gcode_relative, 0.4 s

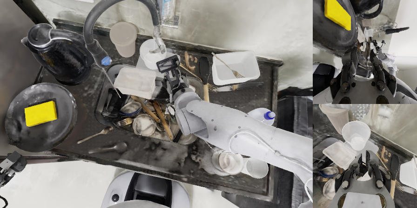R 558 33 219, 78 43 -45, 53 -84 10, 10. L 155 420 296, 90 -29 -31, 23 -30 93, 31. Camera 245 19 859, 26 5 -96, 20 -98 0

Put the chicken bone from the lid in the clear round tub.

T1 G91 G1 X-9.2 Y-27.7 Z-13.2 A0.1 B5.7 C-5.0 S60.4
T2 G91 G1 X0.1 Y0.3 Z0.1 A0.0 B0.0 C0.0 S32.2
